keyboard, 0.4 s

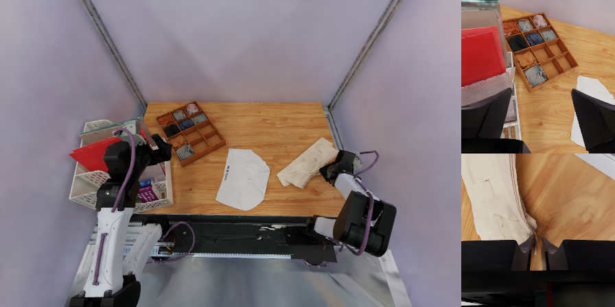R 438 823 386, 34 77 54, 51 33 -79, 10. L -277 579 374, 5 35 93, 97 -23 4, 87. Camera 860, -1 86 51, 100 1 0

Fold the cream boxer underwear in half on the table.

R> a1 s1 z21
